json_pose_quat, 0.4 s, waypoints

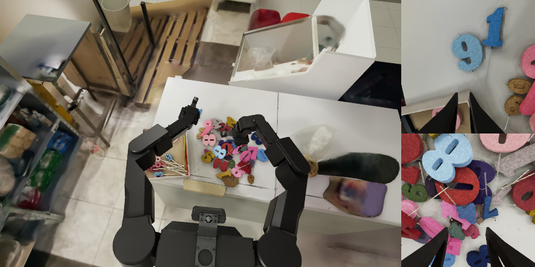R 532 -138 84, -1 8 -100, 98 19 1, 48. L 643 135 84, 33 18 -93, -19 -95 -25, 15. Camera 6 22 1140, 46 3 -89, 8 -100 1
{"right": {"position": [0.532, -0.138, 0.084], "rotation": [0.030, -0.636, -0.771, -0.030], "gripper": 0.048}, "left": {"position": [0.643, 0.135, 0.084], "rotation": [0.111, -0.975, 0.115, -0.154], "gripper": 0.015}}

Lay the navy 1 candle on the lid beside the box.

{"right": {"position": [0.529, -0.139, 0.074], "rotation": [0.034, -0.637, -0.770, -0.025]}, "left": {"position": [0.545, 0.246, 0.088], "rotation": [0.113, -0.991, 0.012, -0.066]}}
